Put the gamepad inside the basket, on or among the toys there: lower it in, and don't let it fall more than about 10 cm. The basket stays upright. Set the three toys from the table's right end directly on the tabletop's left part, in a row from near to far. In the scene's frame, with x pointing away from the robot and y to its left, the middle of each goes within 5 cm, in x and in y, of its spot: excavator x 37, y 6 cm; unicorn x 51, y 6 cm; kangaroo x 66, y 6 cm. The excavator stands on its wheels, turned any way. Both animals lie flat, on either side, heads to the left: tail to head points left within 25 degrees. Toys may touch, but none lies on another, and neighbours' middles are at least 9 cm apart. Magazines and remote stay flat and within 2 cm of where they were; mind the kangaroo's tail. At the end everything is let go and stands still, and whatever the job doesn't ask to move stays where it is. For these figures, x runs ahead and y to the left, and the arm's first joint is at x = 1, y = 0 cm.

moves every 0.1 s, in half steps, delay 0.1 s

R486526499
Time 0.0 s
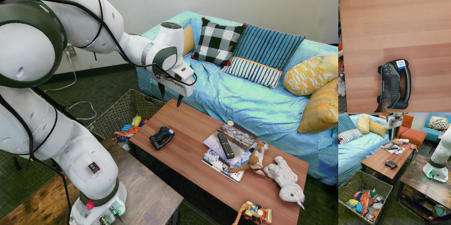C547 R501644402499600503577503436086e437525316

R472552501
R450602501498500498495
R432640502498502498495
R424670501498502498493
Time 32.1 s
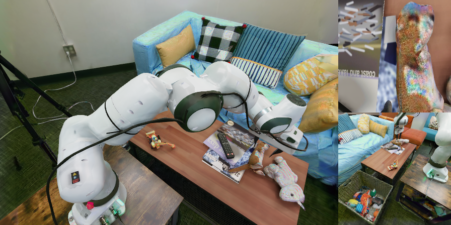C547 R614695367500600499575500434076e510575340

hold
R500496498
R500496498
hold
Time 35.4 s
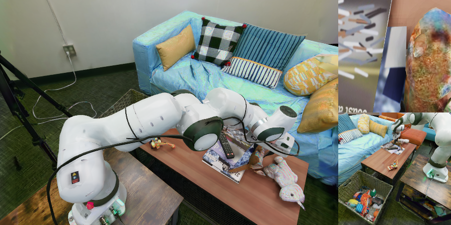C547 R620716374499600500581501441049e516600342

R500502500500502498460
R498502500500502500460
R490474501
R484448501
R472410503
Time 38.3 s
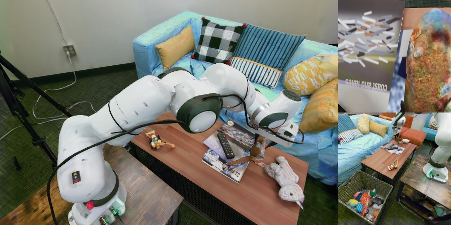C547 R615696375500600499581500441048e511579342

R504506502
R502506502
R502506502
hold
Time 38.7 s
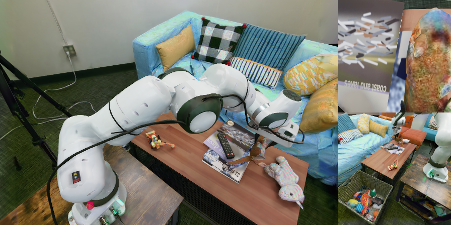C547 R615696375500600499581500441048e511579342

hold
hold
hold
hold
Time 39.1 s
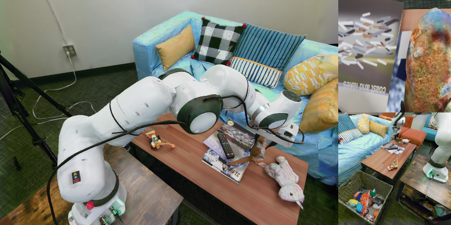C547 R615697376500600500581500441048e511579343

hold
R477498516500490500490
R455496534500478500490
R416494566500458500490
R380490589502440502490
R351484604502428502490
R335478607502422502490
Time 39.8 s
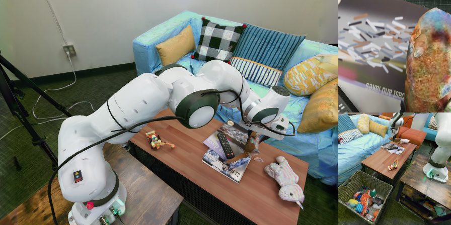C547 R605698388499600499592500460048e508576347

R327474604502418500490
R326474598502418500490
R326476594502416500490
R330476592502416500490
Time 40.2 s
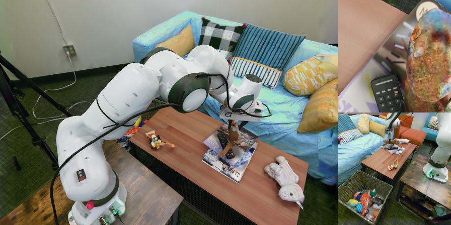C547 R583697407499600499600501498048e500567351

R332478592502416500490
R336480593504418498490
R338480595504418498490
R340482595504418498490
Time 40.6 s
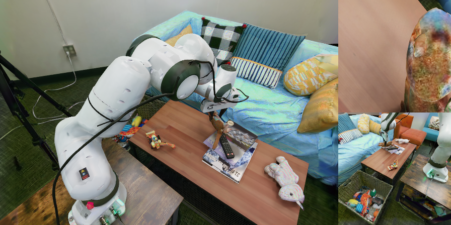C547 R560697425499600499593501536048e494562355

R342482595504416500490
R346482596504416500490
R348484598504416500490
R350486600504416498490
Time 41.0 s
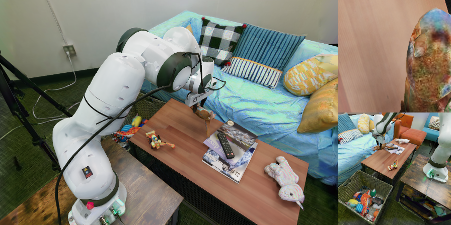C547 R535696444499600499568501573048e488560361

R369522586502426498490
R386560573502436500490
R430590543502456500490
R466604525504472502490
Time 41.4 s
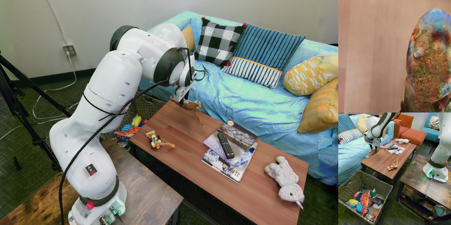C547 R518700453500600497547502588048e485563365

R495592514504484502490
R509572509506490499490
R511552513506492499490
R505538516506492499490
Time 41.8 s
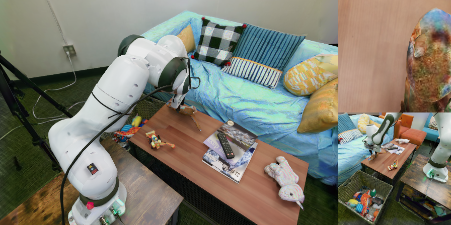C547 R518714453499600497544503590048e487570369

R501522516506492499490
R499510516506492497490
R499502514506492497490
R497500512504492498490
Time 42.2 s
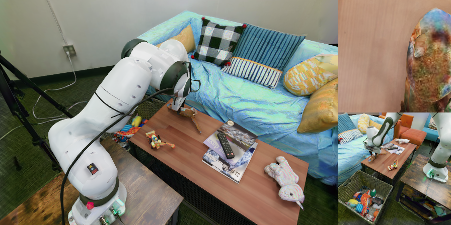C547 R518716454499600498544502590048e488573371

R497500510504494498538
R497500508504494500538
R499500506504494500531
R498502502502496500512
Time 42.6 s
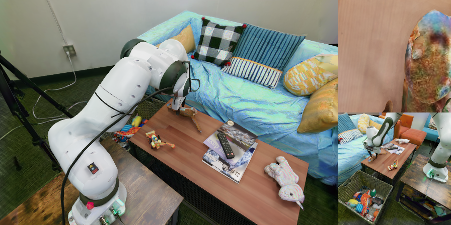C547 R518716455500600499542501591084e488573371

hold
R498502496
R498500496
hold
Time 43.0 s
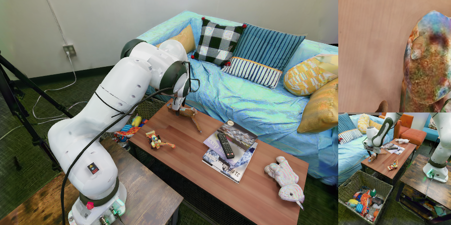C547 R518716455500600500541500591084e488574371

R498498496
R498498498
R498498498
R498498498
R498498498
R498498496
R498498496
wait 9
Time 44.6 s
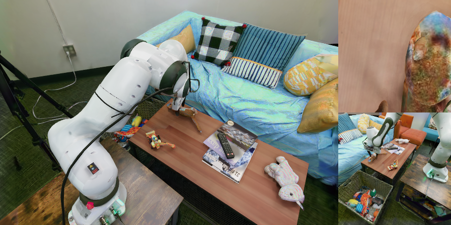C547 R518716455500600499541500591084e488573371

R500472500
R500446500
R502406498500504500500
R499376492500510500500
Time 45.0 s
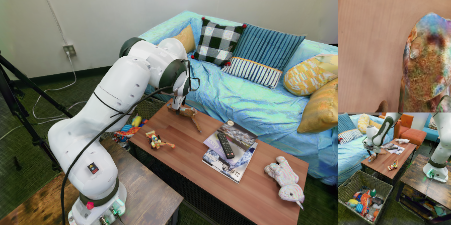C547 R519711456502600501541499591084e486569369

R521358464498520500500
R540354436498528498500
R573392399498532496500
R595434373498534498500
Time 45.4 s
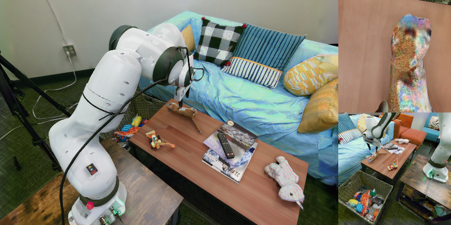C547 R526691452505600503549495587084e484558362

R608476360498534498500
R616502359500532498500
R619512369502530498500
R618512379504528498500
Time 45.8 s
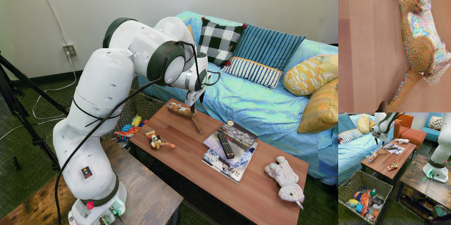C547 R545688430508600500563495578084e486551353

R618508385506526497500
R620506389508526495500
R622506389508524495500
R624506388508524495500
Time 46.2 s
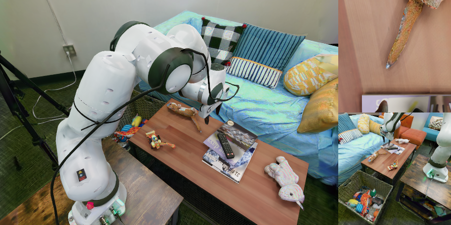C547 R567689408512599500575490566084e491551345

R625510390508522497500
R627514394508522497500
R633518398508522497500
R640522401508524495500
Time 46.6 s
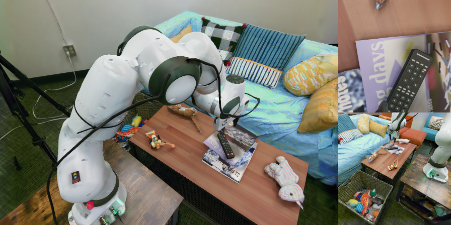C547 R584688387515599501583487555084e496552338

R646526404510524495500
R650528404510522495500
R652530404510522495500
R656530402510522495500
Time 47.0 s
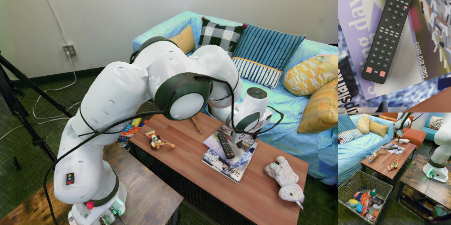C547 R601689371519598501588483544084e502557332

R656532402512522495500
R656532400512522497500
R655534398510522497500
R655534398510522499500
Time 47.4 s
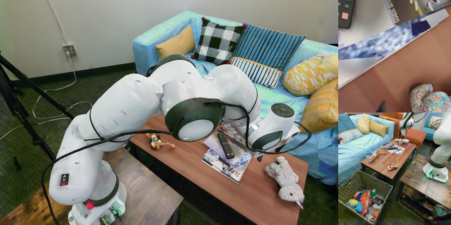C547 R621690352523597502592477531084e509565325

R646534406510522499500
R639534413510520499500
R613532438510514501500
R589532458508510501500
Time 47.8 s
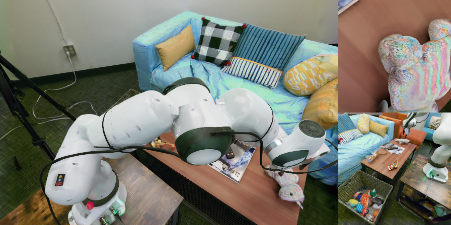C547 R639691336526596502594474520084e515576320

R559528485506504503500
R536526503506502503500
R521522510507500505500
R511520513505498506500
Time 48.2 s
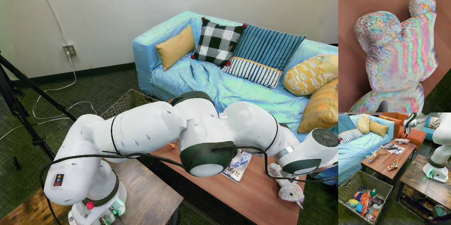C547 R645692333528596502595472517084e518583318

R507518513505498506500
R505518514505498506500
R509514511504498504500
R515504507
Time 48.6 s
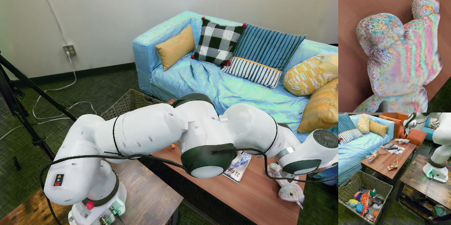C547 R644695334524597503595475517084e519586318

R516494501
R512488499
R508488497
R502492498
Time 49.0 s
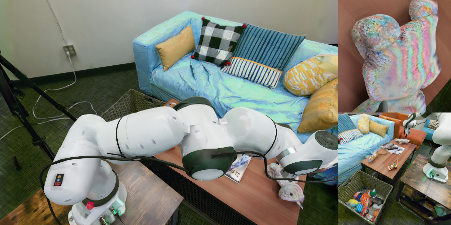C547 R647695334525597504595474517084e519588318

R498498498
R494500499
R494502499
R494502501
R494502501
R494502501
R494500499
R496500498
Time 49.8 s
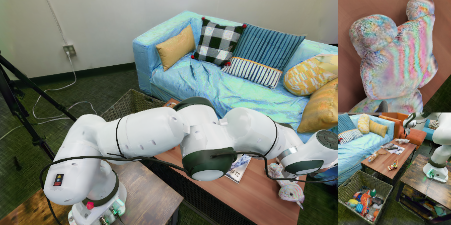C547 R647694334525597504595475517084e519588318

R496498498
R498496498
R498496498
R500496500
R500496500
R480516498498506504500
R457536496499512508500
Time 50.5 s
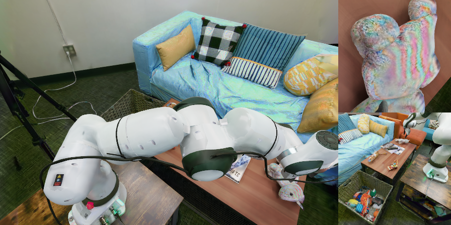C547 R646695334525597504595475517084e519588318

R462568497499512508500
R476590496499514508500
R496586496498510502500
R514578497498510498500
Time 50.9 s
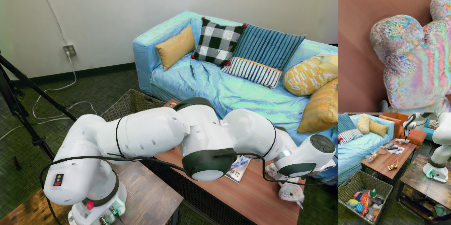C547 R639705334518598504597481514084e520590318

R530566499497508494500
R542554500497506494500
R548546502495506492500
R546540502495506492500
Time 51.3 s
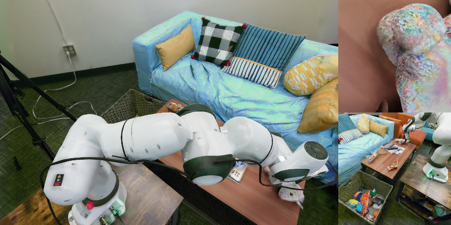C547 R641712334519598504597481513084e521597318

R540542502495506494500
R534542501496506498500
R528536499496506498500
R522528498496504498500
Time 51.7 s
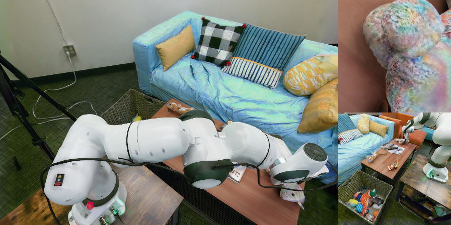C547 R644715334520598505597480513084e521602318

R516524499496504498500
R512520499496504500500
R510516501496504500500
R508516501496504500500
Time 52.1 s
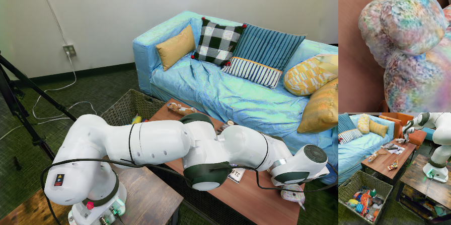C547 R644717334520598504597480512084e522606319

R510512501
R510506501
R512496501
R514492499
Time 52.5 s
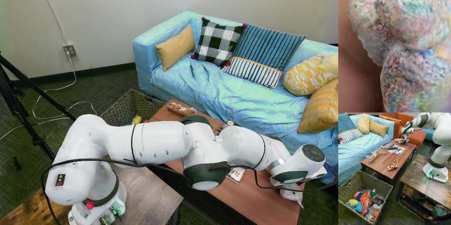C547 R644719334519598502597481512085e521609320

R512492499
R510492497
R512490497
R516490495501502494500
